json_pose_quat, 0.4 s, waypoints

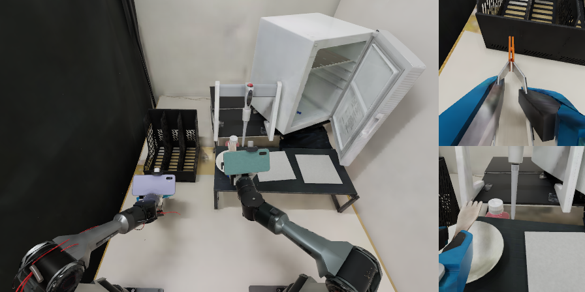R 436 -105 243, 94 6 -34, 7 -100 -1, 13. L 377 229 76, 70 13 -70, 19 -98 0, 35. Camera -98 -31 885, 69 -2 -72, -1 -100 2
{"right": {"position": [0.436, -0.105, 0.243], "rotation": [0.021, -0.819, -0.025, -0.573], "gripper": 0.013}, "left": {"position": [0.377, 0.229, 0.076], "rotation": [0.036, -0.919, -0.089, -0.383], "gripper": 0.035}}

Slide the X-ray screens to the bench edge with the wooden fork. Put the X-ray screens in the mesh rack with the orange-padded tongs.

{"right": {"position": [0.458, -0.152, 0.249], "rotation": [-0.078, -0.771, -0.242, -0.584], "gripper": 0.000}, "left": {"gripper": 0.000}}
